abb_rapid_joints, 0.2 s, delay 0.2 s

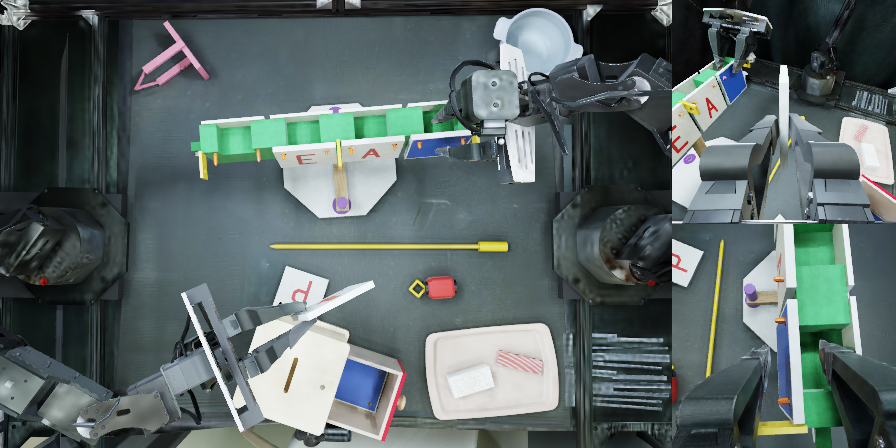R joints -41 -23 29 38 54 -59, 139 -135 260, -5 70 -71, 100 8 0, 32. L joints -34 -10 22 75 57 87, -76 34 338, 39 -86 -33, -91 -42 2, 7. Camera 4 -9 862, 4 1 -100, 0 -100 -1
T_ROB_R: MoveAbsJ [-40.9,-23.1,29.3,38.2,53.7,-59.1], vmax, fine, tool0;
T_ROB_R: g_MoveTo 31.7;
T_ROB_L: MoveAbsJ [-34.1,-10.5,21.9,74.9,57.1,87.0], vmax, fine, tool0;
T_ROB_L: g_MoveTo 6.9;

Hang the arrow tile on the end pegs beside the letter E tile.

T_ROB_R: MoveAbsJ [-43.2,-26.1,25.9,37.4,60.4,-53.5], vmax, fine, tool0;
T_ROB_R: g_MoveTo 32.1;
T_ROB_L: MoveAbsJ [-34.0,-10.3,21.2,75.0,57.1,87.1], vmax, fine, tool0;
T_ROB_L: g_MoveTo 0.0;
